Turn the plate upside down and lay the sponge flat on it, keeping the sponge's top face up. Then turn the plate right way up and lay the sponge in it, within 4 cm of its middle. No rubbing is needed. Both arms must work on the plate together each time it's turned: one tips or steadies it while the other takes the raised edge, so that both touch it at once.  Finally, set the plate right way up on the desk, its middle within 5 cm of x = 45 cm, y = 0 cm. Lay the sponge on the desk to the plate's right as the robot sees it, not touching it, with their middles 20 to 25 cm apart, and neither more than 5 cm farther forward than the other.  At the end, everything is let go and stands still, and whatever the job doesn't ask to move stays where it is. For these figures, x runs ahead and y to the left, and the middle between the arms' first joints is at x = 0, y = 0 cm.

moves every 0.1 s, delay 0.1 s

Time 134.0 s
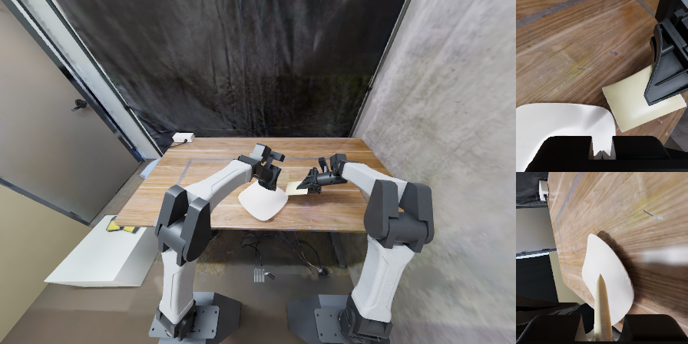C546 R541636351420554527551584483009 L518636350559575531568476430000

R469487505500503497500 L474485493507516499500
R467487504501504497500 L473485494508517499500
R467489505501505497500 L473486492509519499500
R461490506500505496500 L469486492509521499500
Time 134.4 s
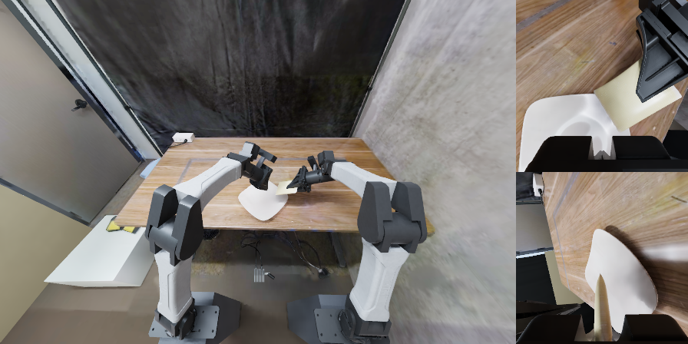C546 R530635351421557525554582481009 L508636351561575526558480421000

R470489506501504497500 L476486493508517499500
R467492506502504498500 L474486494508517499500
R467494508502505497500 L474485493509519499500
R464496509502505497500 L471484493510521499500
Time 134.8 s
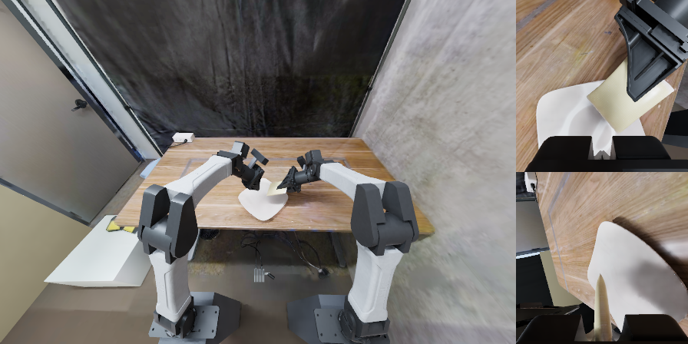C546 R519636351424560524556580480009 L498636350562575521547485413000

R462502508501504497500 L468486496512522498500
R463506508501504498500 L470487498513523498500
R470509510501504498500 L477488499513522497500
R480512512501505499500 L484491498512520497500
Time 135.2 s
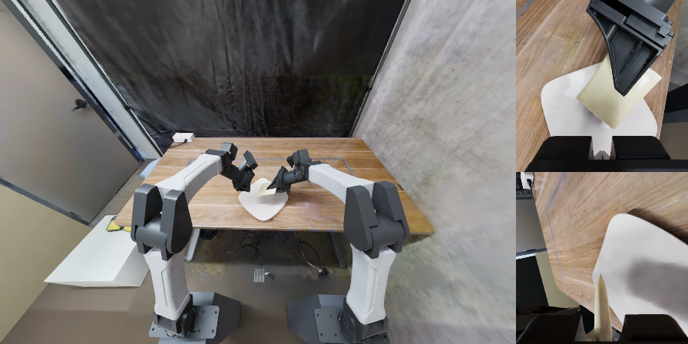C546 R507636351425562524559578480009 L487637349564576514532490406000

R487516512500505499500 L490493500511517497500
R491516511500505500500 L492495501509514497500
R492515508500504500500 L494497502508511497500
R492514505 L495498502506509497500
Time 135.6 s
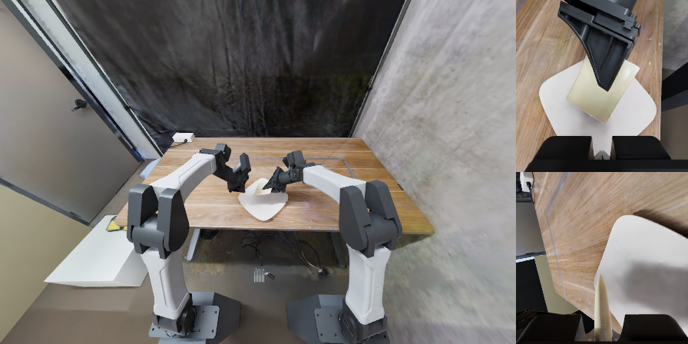C546 R503638353427562527559578480009 L482638349565575510518497402000

R493514503 L496500503505507496500
R495515501497502500500 L497502502503505496500
R497515501497502500500 L497505502502503496500
R497515500497502500500 L497507501501502497500
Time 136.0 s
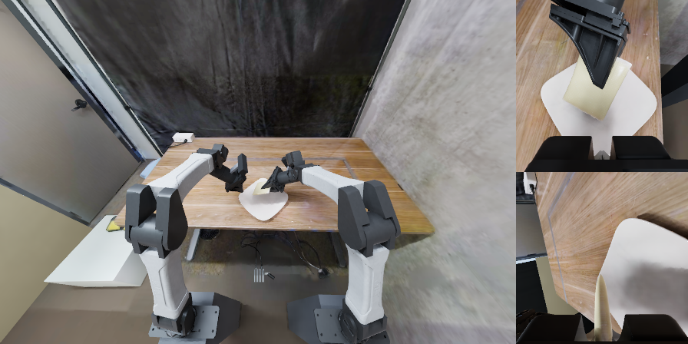C546 R502639353426562528559579481009 L480638349566575509513500401000

R497514500497502500500 L499507500501502497500
R498513500497502499500 L501508499500502497500
R498513500497502499500 L502507500500502497500
R498512500497501499500 L502505501501502497500
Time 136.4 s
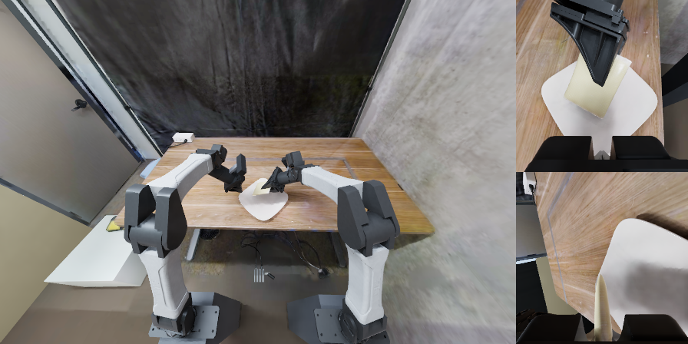C546 R502639354426562528559579481009 L479638349566575509513501401000

R498512500497501500500 L502505501501502497500
R497512500497501500500 L502505501501502497500
R497511500 L502505500500502497500
R497510500 L502505500500501497500
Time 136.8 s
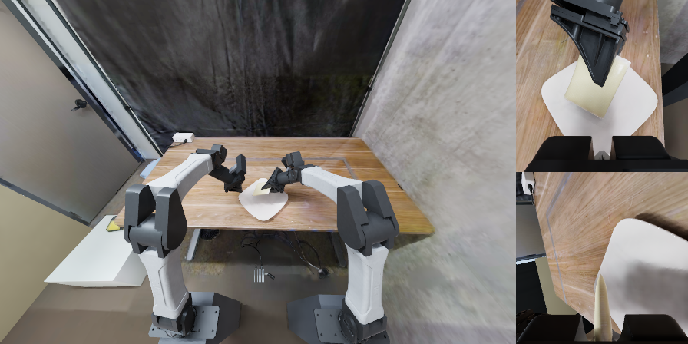C546 R502640354427562528559578480009 L479638349566575509513501401000

R497510500 L502505500500501497500
R497510500 L502505500500501497500
R498509500 L502505500500501497500
R498506500 L502505500500501497500
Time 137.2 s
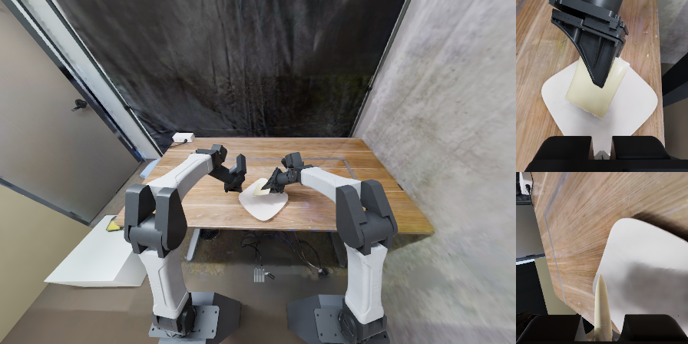C546 R502641354427562527559578479009 L479638349566575509513501401000

R499502499 L502505500500501497500
R499501500 L501505501501501497500
L501503503
L501501505
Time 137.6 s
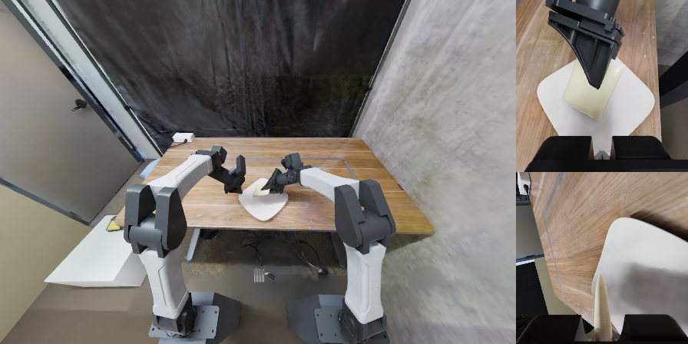C546 R502642354427562527559578478009 L479639348567574507512499401000

L502499507503501499500
L502500507503501499500
L501500507503501499500
L501499507503501499500
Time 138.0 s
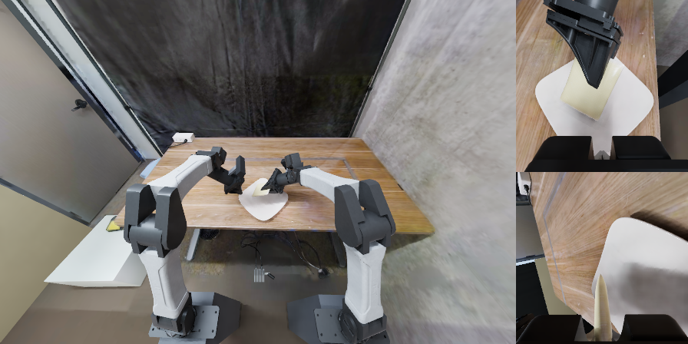C546 R501642354427562527558578478009 L479640348568573507512498401000

L501499507503500500500
L501498506
L501498507
L501498507
L501498507
R506510502501500499500 L501498510504500499500
R512519504502500499500 L502497513506500499500
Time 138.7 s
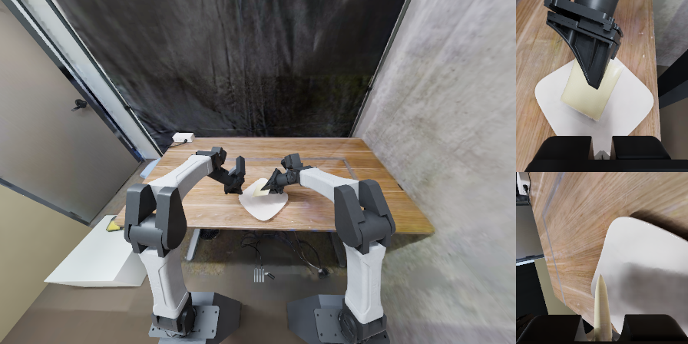C546 R501642354427562527558578478009 L479640348568573507512498401000

R512527504 L502498511505500499500
R509530504 L501498508504500500500
R504523506503500500510 L501499504502500500500
R500513508504500500510 L500499502
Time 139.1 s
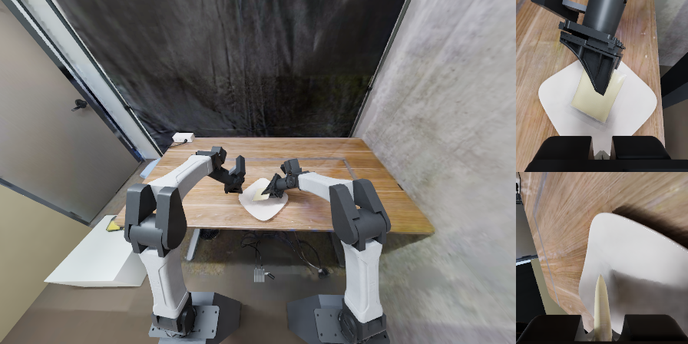C546 R502651352427564526559577476011 L480640349568573508512500401000

R499503508504500500515
R499498507504500500509 L500499502
R509487503504500501512 L501499503
R517476500505499502505 L501498505
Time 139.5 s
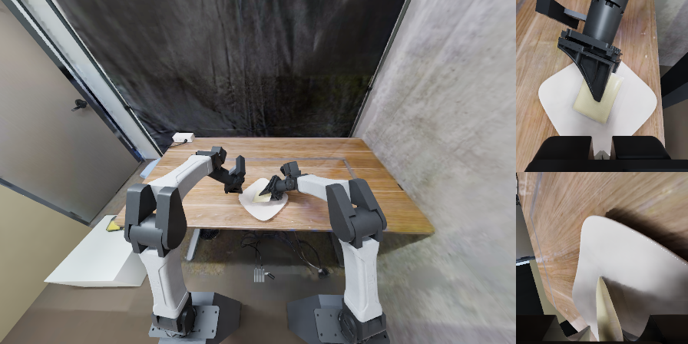C546 R502653353427563527559577477030 L480640349568573508512500401000

R525476493503498502500 L508501508503500500500
R530473489503498503500 L515504510504500500500
R535470487504498503500 L520510513504500500500
R536470485504497503500 L523516513503499501500
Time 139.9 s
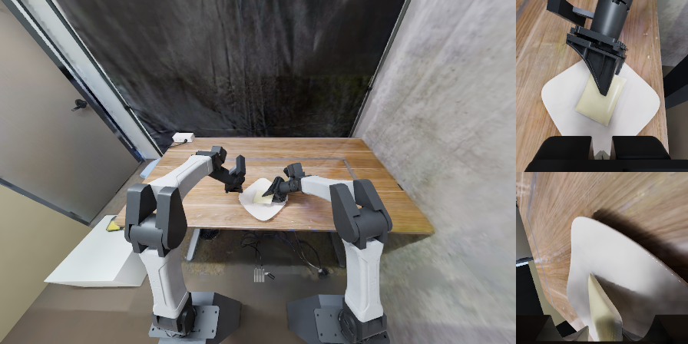C546 R507654351428564527559577475035 L480640350568572510512503401000

R533473484504496503500 L524522512
R531476483504496502500 L522525512501498503500
R526481486504496502500 L518522514502498503500
R522484490503496502500 L515519514502498502500
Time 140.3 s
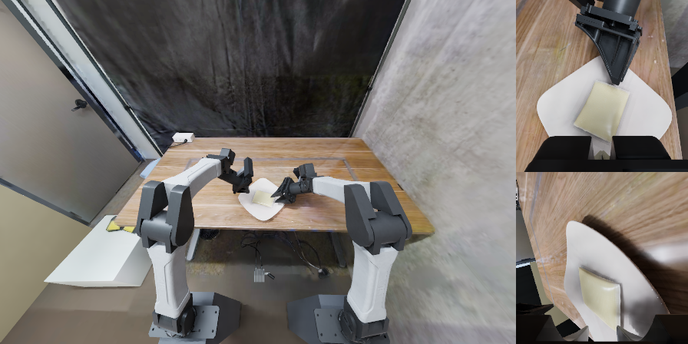C546 R518652348428564528559577475035 L488645353569572510510503401000

R516488497503497503500 L511514513
R512491499503497503500 L509511512502499501500
R508492499503497503500 L506506510
R502494499502497502500 L505504509
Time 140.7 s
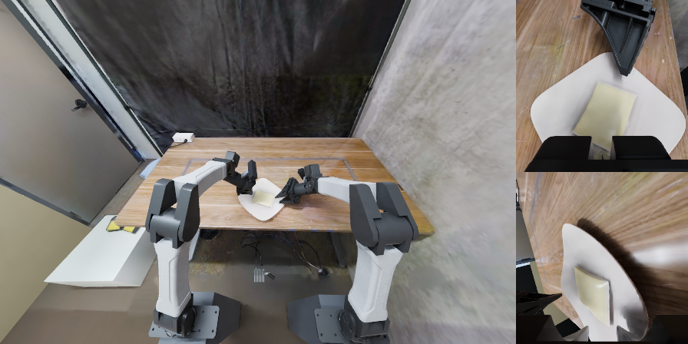C546 R522652348428563528559577476035 L491651354569572509511502401000

R499496500502497502500 L505501508502499501500
R497498501502498502500 L505502508
R496500502502498502500 L505503507
R495502503 L505504507501500500500
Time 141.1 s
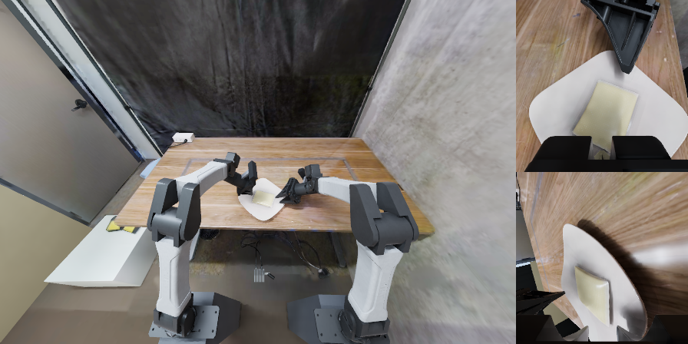C546 R522652348428563529558578477035 L491652355569572509511502401000

R494504503 L505503506
R494502502 L505502506
R495500501 L505499506
R497497501 L505497507
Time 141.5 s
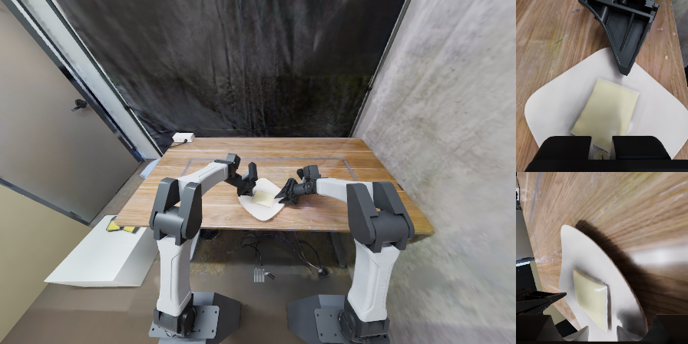C546 R521654349427563529559578478035 L491654355569572508511501401000

R498496502 L505497506
R499496501 L505497506
R499497501 L505497506
R499497501 L505497506
R499497501 L505497506
R499496501 L505497506
R499497501 L505497506
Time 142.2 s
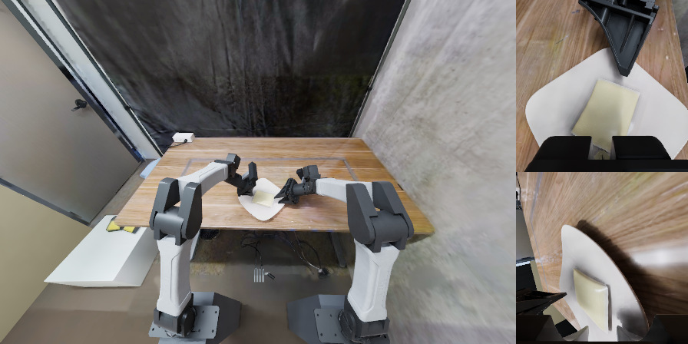C546 R521654349427562529558578478035 L491654355569572508511501401000

R499497501 L504497505
R499497501 L503497504
R499496501 L501497504
R499496501 L501497503
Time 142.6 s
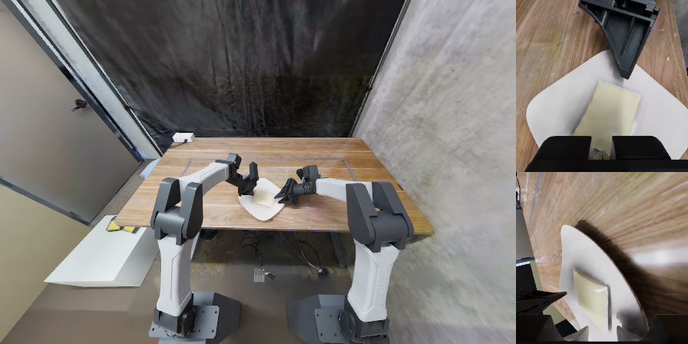C546 R521654349427562529558578478035 L492654356569572509510502401000

R499496501 L501497503
R499496501 L501498503
R499496501 L501498503
R499496501 L501497503
R499497501 L501498503
R499497501 L501497503
R500498502 L500498503
R500498502 L500498503
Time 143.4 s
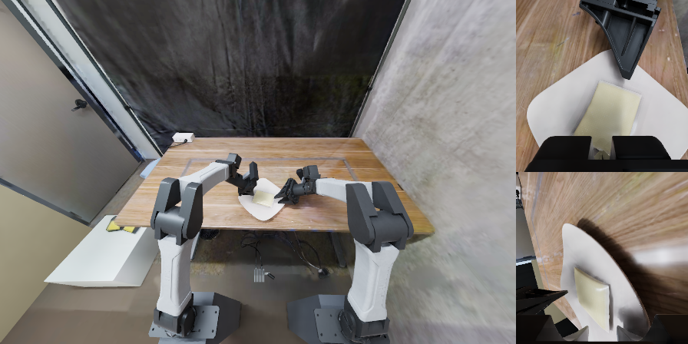C546 R520654349427562528558579478035 L492654356569572509510502401000

R500498502 L501497503
R500498502 L501498503
R500498502 L501498503
R500497502 L501498503
R498499504 L502502506501499501500
R497500507 L503508510501498502500
R495502508502501499500 L504512511
R494504508 L503515511500498502500
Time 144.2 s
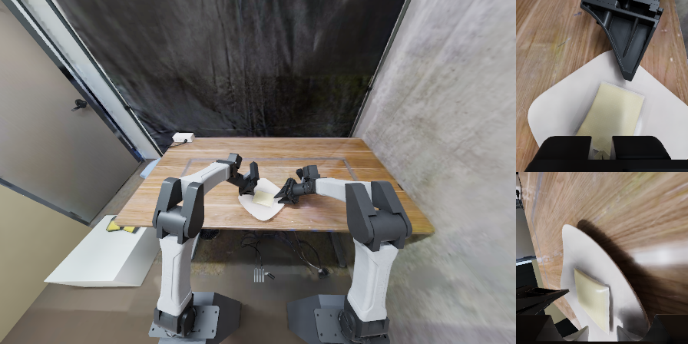C546 R520654350426561528558579478035 L493655357569572509511502401000

R494505507 L499517504499498503500
R494507507 L496519499498499503500
R495507508 L495515497499499503500
R495505509501502497500 L495515496
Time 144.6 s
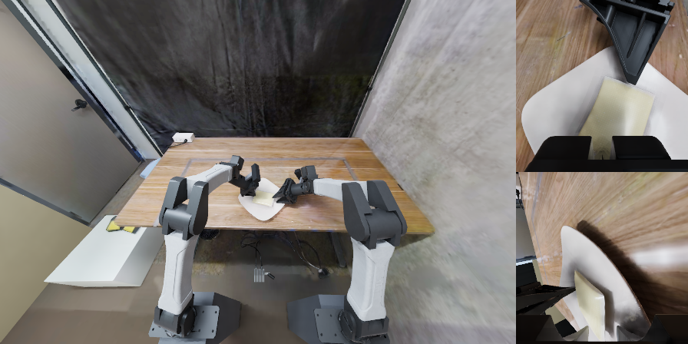C546 R518655351426561528557579479035 L494659358569572509511501401000

R494506509501502497500 L496512497499499502500
R493506509501502496500 L497509497500500502500
R492505510501502496500 L497506498500500501500
R490504511501503496500 L498504499
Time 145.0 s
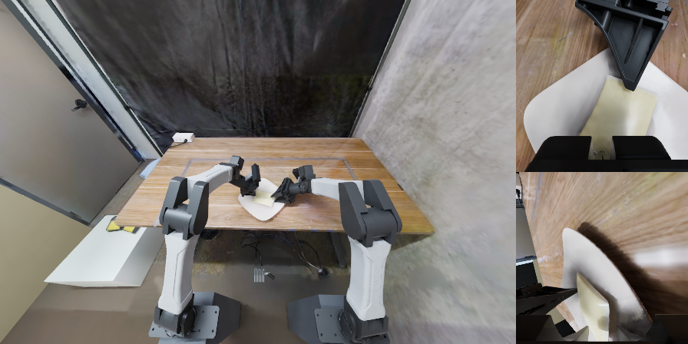C546 R516656352426561528557579479035 L494660359569572510511503401000

R487502510501503497500 L498504498
R485499510501503497500 L498504498
R484498511501503497500 L498504498
R483497513501503497500 L498504498
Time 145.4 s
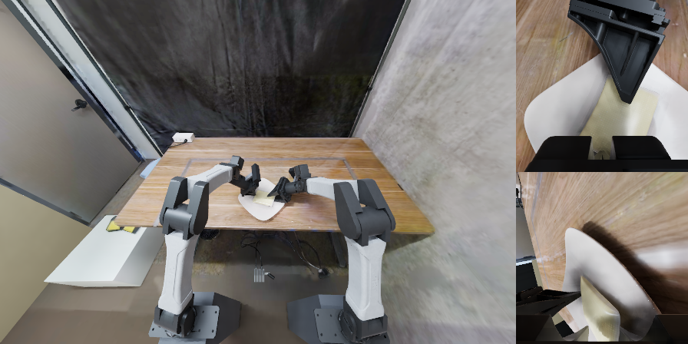C546 R512656353426561528558579479035 L494660359569572510511503401000

R484498512501503498500 L498503498
R485500510501503498500 L498504498
R488501509500503497490 L497505496
R490501509501503497490 L496506495498500502500
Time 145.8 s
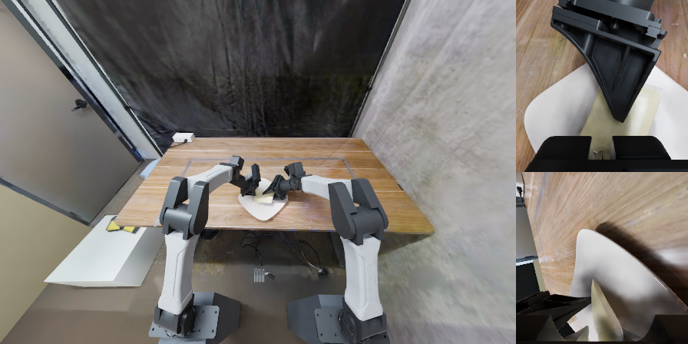C546 R506655355426561528557579480032 L494660359569572510511503401000

R496498507501503497487 L495506494497499503500
R501497504501503497494 L494505492497499503500
R506495502501503498489 L494490492498499503500
R508493500502503498500 L494477492500499502500
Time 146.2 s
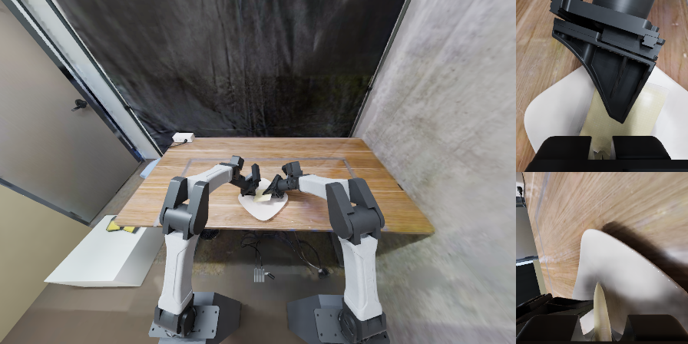C546 R504654356426561528557579480012 L494660359569572510511503401000

R508493499502502498500 L494475492
R507491498502502499500 L490469485
R505490497 L488465480500500502500
R504488496 L487463477
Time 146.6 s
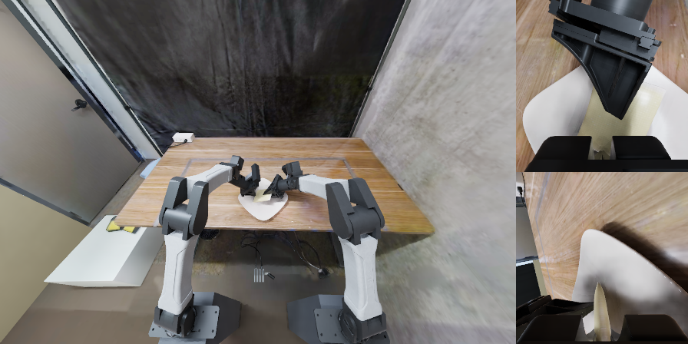C546 R504654356426561528557579480009 L494658358569572510511503401000

R504487496 L487470478
R504485496 L487478481498498501540
R505484497502501499500 L487483483497497501540
R505484497 L486484484497496501533
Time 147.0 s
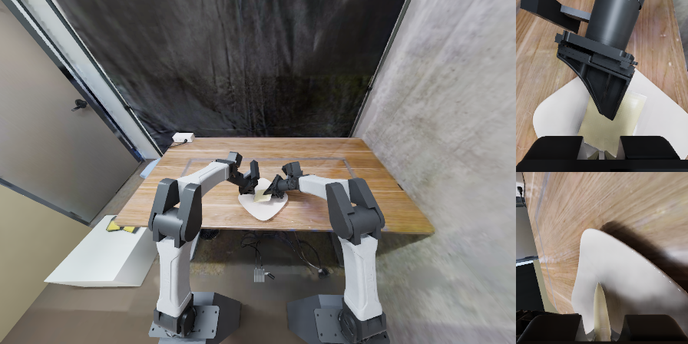C546 R504654356426561529557579480009 L493651356569571511511505401018

R505483496 L486480487498495501511
R505482496501501500500 L485477489498494501500
R505481495 L485477490499494501500
R504481495 L485479489499494501500
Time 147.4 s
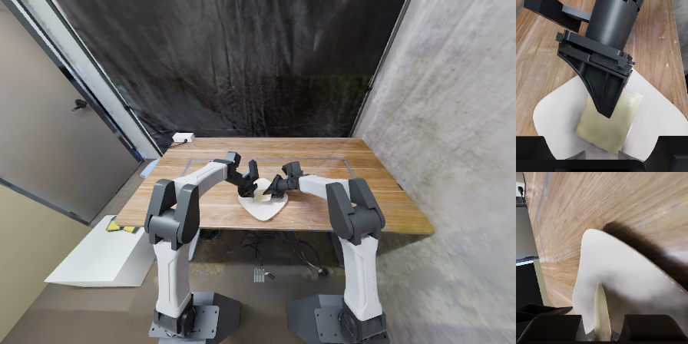C546 R504654356426561529557580480009 L492649355569571513514504401040

R504481495 L486483489498495501500
R504482495 L488486490498496502500
R504482495 L489488491499497502500
R504482494 L490488491499497502500
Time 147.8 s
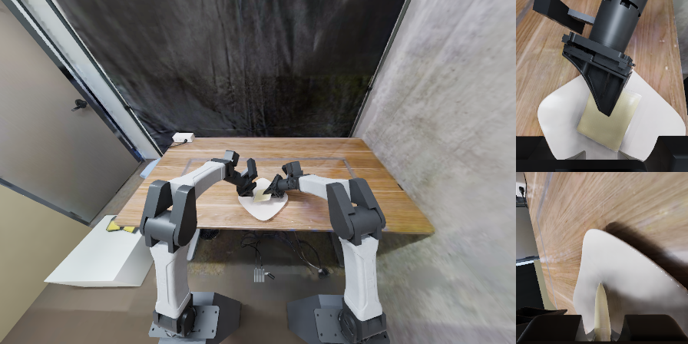C546 R504654356426560529557580481009 L491648355569571514516504401040

R504482495 L490488491499497502500
R504483495 L490488491499497502500
R504483495 L490488491499498502500
R504483495 L490488491
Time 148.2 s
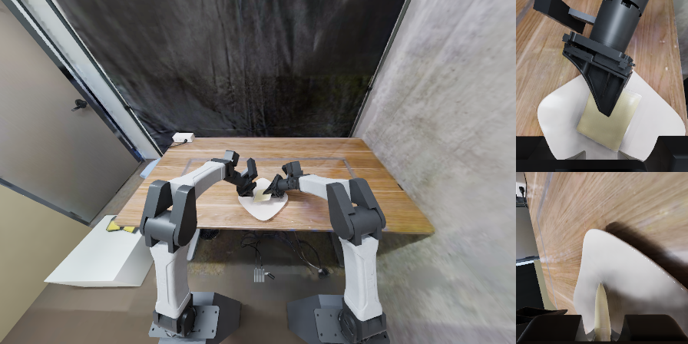C546 R504654356426560529557580481009 L491648355569571514517503401040

R504483495 L490488491
R504483495 L490488491
R504485495 L490488492
R504491497 L490489492
R503499497 L492493493
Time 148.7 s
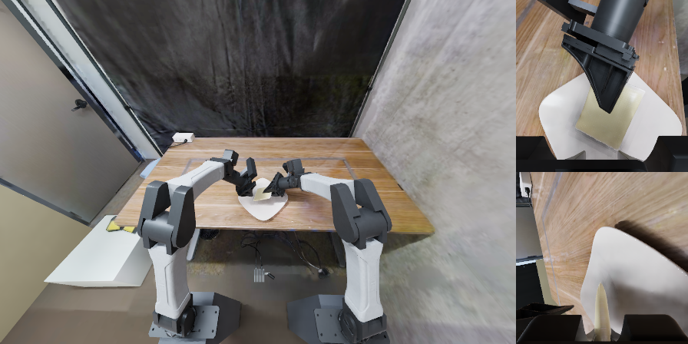C546 R504648356425559530557580482009 L490645354569571515517503402040

R503506497497500499500 L494499494
R503507497497500499500 L496501493
R503506498 L496501494
R503506500 L496501494
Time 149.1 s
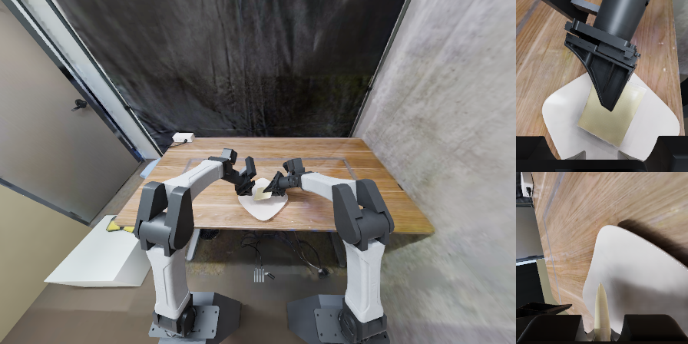C546 R504648355426560530557580482009 L490644354569571515518504402040

R503505500 L496501494
R503505500 L496501494
R503505501 L496501494
R503505501 L496501494
R502505501 L496501494
R503505501 L496500495
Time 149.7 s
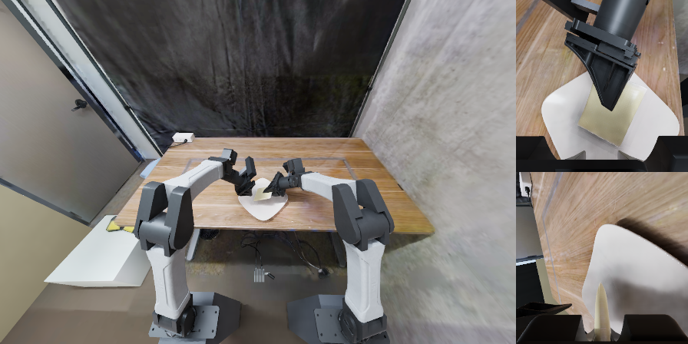C546 R504648355426560529557580481009 L489645354569571515518503402040

R502505501 L497498497
R503505501 L498497499
R503505501 L499498500
R502505501
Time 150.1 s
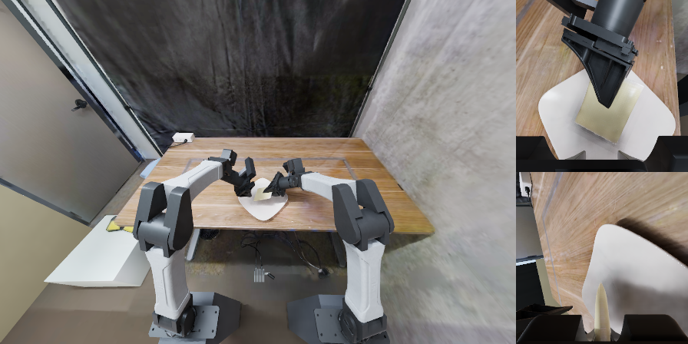C546 R504648355426560529557580481009 L489645353568572514518502402040

R502505501
R503505501
R508493501 L488485499502491499500
R513481501 L476471498504483498500
R530469501 L466459498505476497500
R544457504502500499500 L463451506508473496500
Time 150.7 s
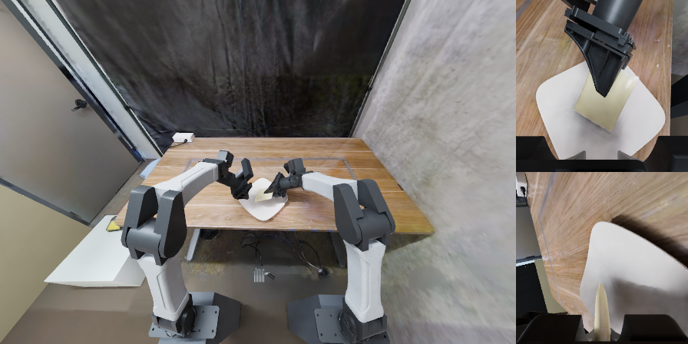C546 R506647353426562527557579477009 L484642348566573518527500404040

R551459505504499499500 L468458509508476496500
R551469503503498499500 L473470507505479497500
R546482497501496499500 L477480504503481498500
R529494493499495499500 L485489505502486498500
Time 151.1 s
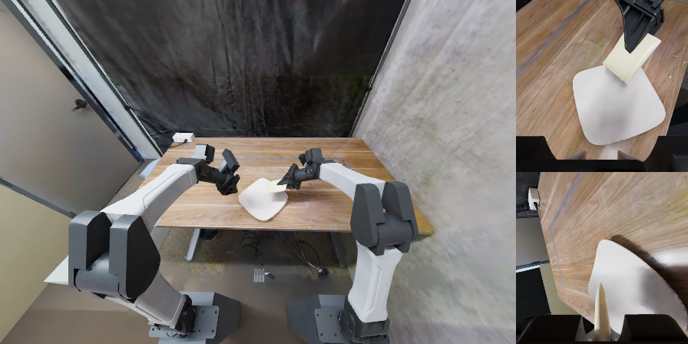C546 R522635357427561532556579477009 L472628347561570538549504413040

R528503493498495499500 L484488504502486498500
R531509495497495499500 L482485505503486498500
R538513498497496499500 L478482504504484498500
R535516501497497499500 L482484505504486498500
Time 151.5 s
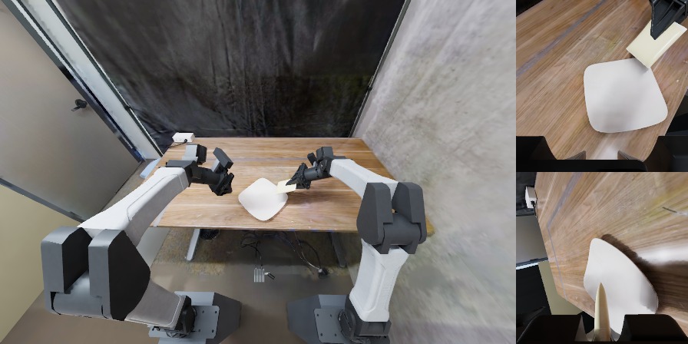C546 R532633355427562529557579477009 L467624344555570545561503421040

R538523499496497499500 L483485506504486498500
R537526497495496500500 L483488506504485498500
R540524497496496500500 L480489504503483498500
R531520499497497500500 L485490506504487498500
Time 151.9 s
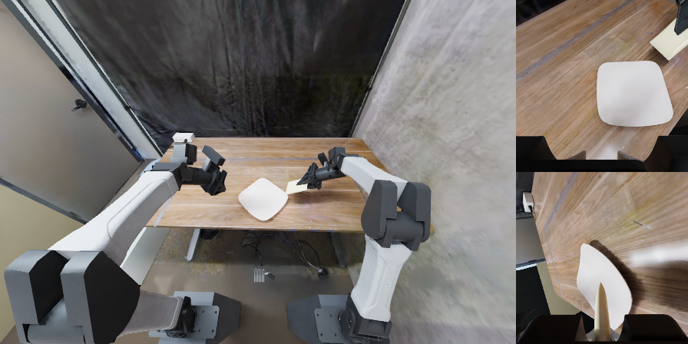C546 R544634355428563528558578475009 L460620342549569553572503430040

R531524498498497500500 L485490507504488498500
R530529498498496500500 L485491507505488498500
R526530499498496500500 L486494506504489499500
R522541500499496500500 L489497507504494499500
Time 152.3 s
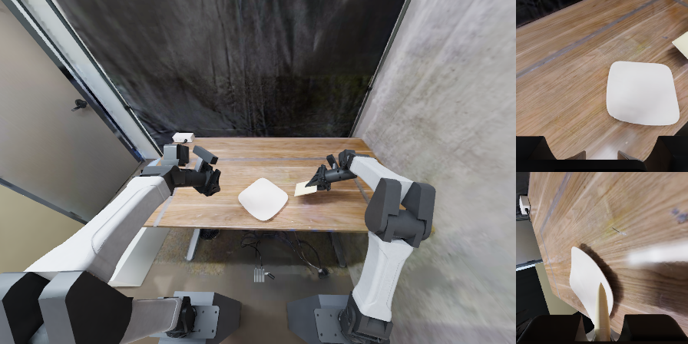C546 R554637355428563527558577474009 L455618340542569559580503440040

R518547500500497500500 L494499509505499499500
R510550501501497500500 L496502508504500499500
R505553501 L498503506502500499500
R503552501 L500500506502500499500
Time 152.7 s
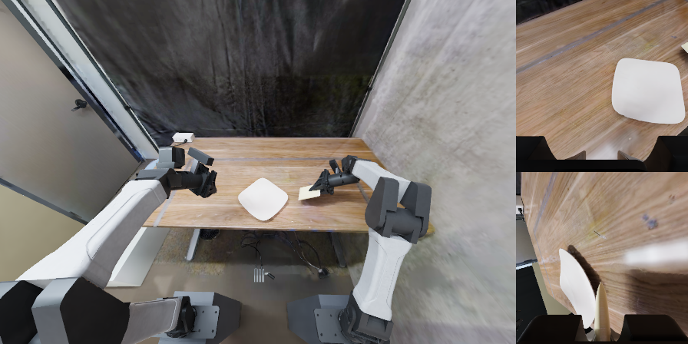C546 R559645354428564526558577474009 L452619339539569561583502444040

R503550503 L501498506502500499500
R499542505501498500510 L501498506
R494535506501498501510 L501498506
R494530505501498501516 L501498506
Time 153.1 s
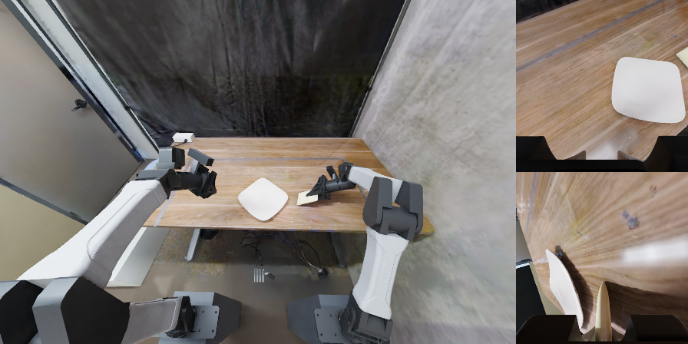C546 R559653353427564525558577474017 L452620339539569560583502444040

R496527503500499501509 L501498506
R504521499499499501512 L501498506
R512516496 L501498506
R521514492 L501498506
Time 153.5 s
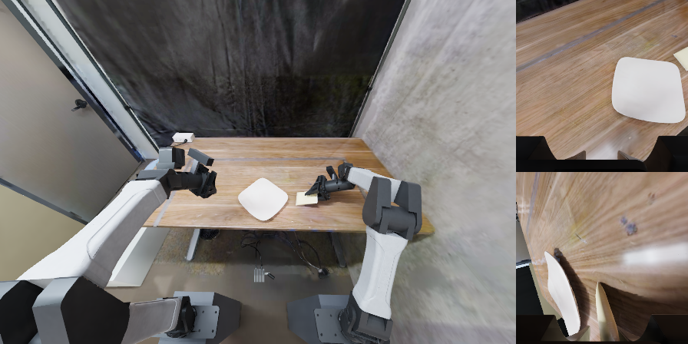C546 R559655354427563527559577475033 L452620339539569561583502444040

R527514489 L501499505
R534513489 L501500504
R534513488 L501501502
R531515487499497501500
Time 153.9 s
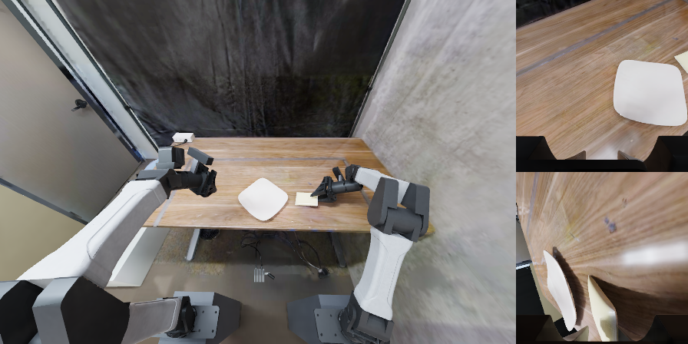C546 R567654352428563527558577474035 L452619340539568562583503444040

R529517485498497501500
R521507489504498498500
R514496494511500494500 L501502500
R509488493516501489500
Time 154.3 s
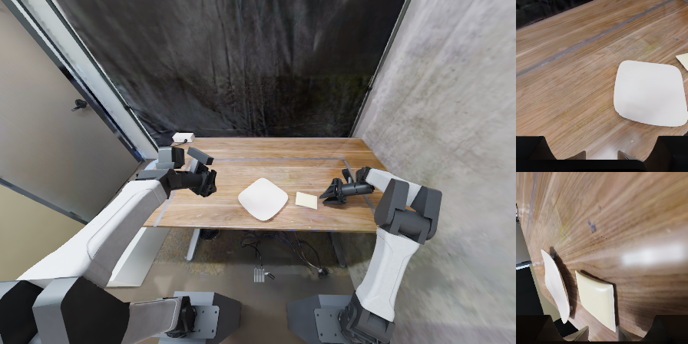C546 R576654348428563528558577474035 L452619340539568562583503444040

R509478495522502484500
R512471501527503480500
R515471503528504478500 L501502500
R515475501525505477500
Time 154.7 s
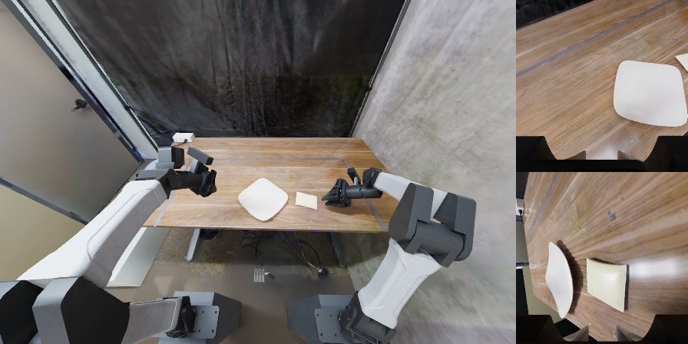C546 R574645342434564540565575487035 L452619340540568562583503444040

R514478500522505477500
R515480499520506476500
R514481500518506475500
R513490503512505481500
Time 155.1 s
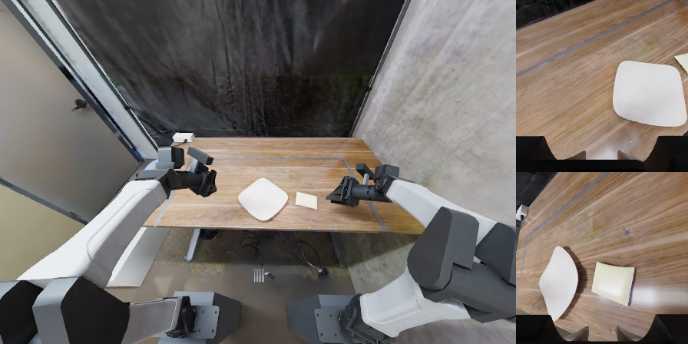C546 R575634337449564557578562500035 L452619340540567562583503444040

R512492504510506480500
R510496504508505480500
R507499500506505482500
R508495502506505484500
